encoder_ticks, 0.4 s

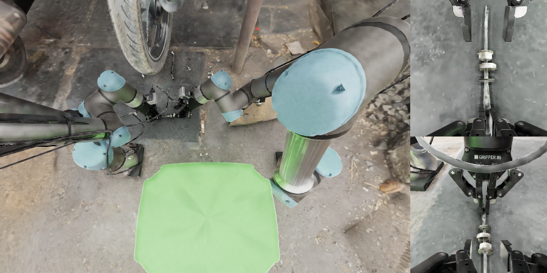R joints 128 -64 126 -179 -52 130, 256 163 68, -9 70 -71, 99 12 0, 42. L joints 40 -103 161 -160 -99 212, 243 268 35, 2 -26 -97, -99 -11 1, 9. Camera -103 1 769, 31 2 -95, 3 -100 -1
3504,1322,3478,13,1451,3532,42,2499,875,3878,227,927,4465,9

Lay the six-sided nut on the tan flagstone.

3512,1352,3471,-15,1447,3540,42,2499,875,3878,227,927,4465,0
